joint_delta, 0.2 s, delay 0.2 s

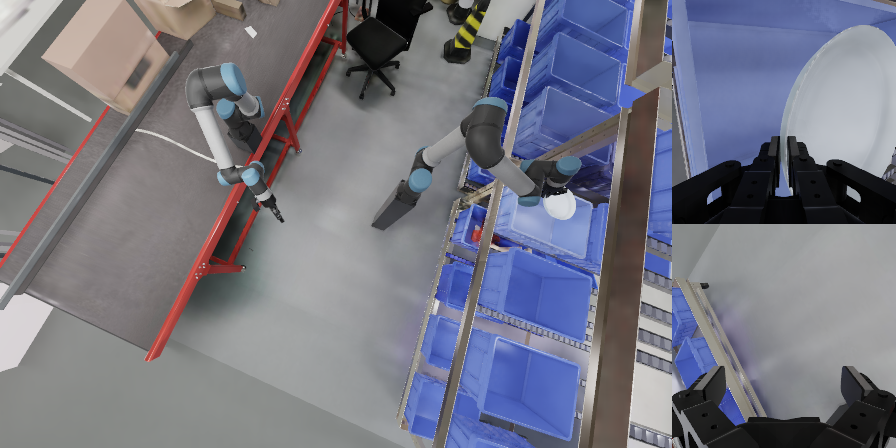R joints -145 -65 104 -165 -79 74, 472 -41 329, 35 49 -80, -46 -65 -60, 85. L joints -88 -78 106 -146 -91 -89, -155 1234 398, -1 48 -88, -1 88 48, 6. Camera 607 346 1514, -18 -7 -98, -38 93 0

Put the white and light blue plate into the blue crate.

R500500500500500500501 L518520479504496503494
